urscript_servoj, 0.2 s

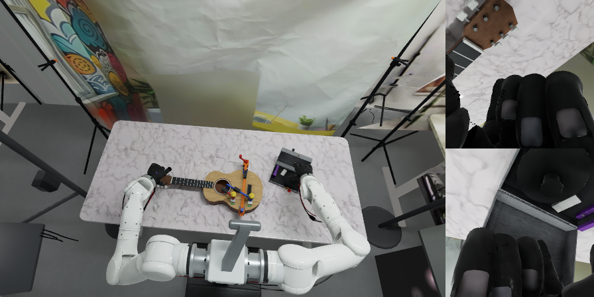R joints -53 -27 28 -84 -24 15 10, 533 -374 98, 17 47 -87, -93 37 2, 65, tips -7 -112 216, 12 -187 210, 12 -122 113, 25 -126 115, 25 -115 98. L joints 105 -49 -108 -110 69 -35 -30, 426 377 175, -1 -11 -99, 100 -6 0, 56, tips -30 132 197, -20 198 201, -9 130 109, -4 126 98, 9 126 85. Camera -80 13 1416, 50 3 -87, 7 -100 0
servoj([-0.9270, -0.4698, 0.4881, -1.4607, -0.4166, 0.2700, 0.1674]) # right
rq_move(74) # right
set_thumb([-0.007, -0.112, 0.216]) # right
set_index([0.012, -0.187, 0.210]) # right
set_middle([0.012, -0.122, 0.113]) # right
set_ring([0.025, -0.126, 0.115]) # right
set_little([0.025, -0.115, 0.098]) # right
servoj([1.8307, -0.8621, -1.8808, -1.9253, 1.2093, -0.6066, -0.5161]) # left
rq_move(101) # left
set_thumb([-0.030, 0.132, 0.197]) # left
set_index([-0.020, 0.198, 0.201]) # left
set_middle([-0.009, 0.130, 0.109]) # left
set_ring([-0.004, 0.126, 0.098]) # left
set_little([0.009, 0.126, 0.085]) # left

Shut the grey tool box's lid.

servoj([-0.8425, -0.4233, 0.5193, -1.5422, -0.4127, 0.2805, 0.3084]) # right
rq_move(66) # right
set_index([0.013, -0.187, 0.210]) # right
rq_move(94) # left
set_thumb([-0.029, 0.133, 0.197]) # left
set_index([-0.019, 0.197, 0.201]) # left
